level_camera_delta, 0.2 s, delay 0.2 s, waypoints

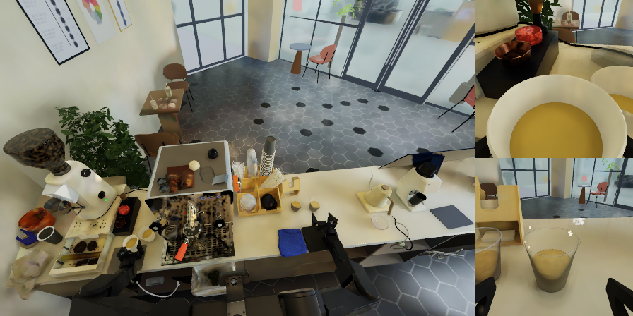R 494 1134 591, -2 7 100, 100 0 2, 98. L -659 1156 432, -29 15 95, 96 1 29, 76. Camera 1222, -2 72 70, 100 3 0

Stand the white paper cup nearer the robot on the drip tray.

R500500500500499500502 L498498496502499500501
